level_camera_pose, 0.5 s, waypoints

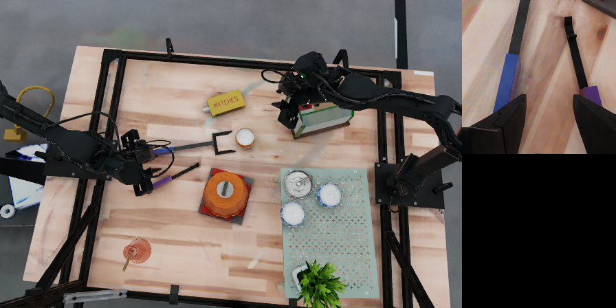R 139 872 390, -59 77 24, -36 2 -93, 37. L -216 943 215, 54 82 17, 31 -1 -95, 36. Camera 1005, 1 97 25, 100 -1 0
R535718348441577524464502407037 L446736304554582517531499405036

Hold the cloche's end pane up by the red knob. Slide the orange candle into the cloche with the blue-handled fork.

R550711342457577547426500432036 L447737316552585509517500402036
